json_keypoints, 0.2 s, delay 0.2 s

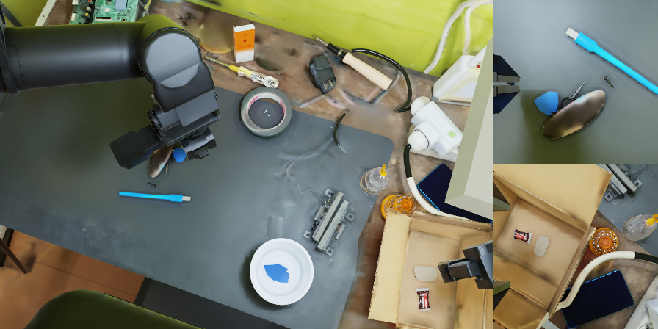R 312 -323 179, 0 1 -100, 61 -79 0, 69. L 365 158 56, 0 0 -100, 64 77 0, 3. Camera 157 -23 873, 25 10 -96, 36 -93 0
{"right": {"points": [311.9, -324.0, 299.3, 285.0, -287.8, 179.5, 339.3, -358.6, 179.1]}, "left": {"points": [365.5, 157.9, 176.1, 372.8, 167.0, 56.1, 357.9, 149.1, 56.1]}}

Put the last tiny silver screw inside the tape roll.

{"right": {"points": [312.1, -323.9, 299.4, 284.9, -287.2, 179.6, 339.8, -358.8, 179.2]}, "left": {"points": [389.4, 144.2, 175.0, 398.0, 151.4, 55.1, 386.0, 135.4, 55.0]}}
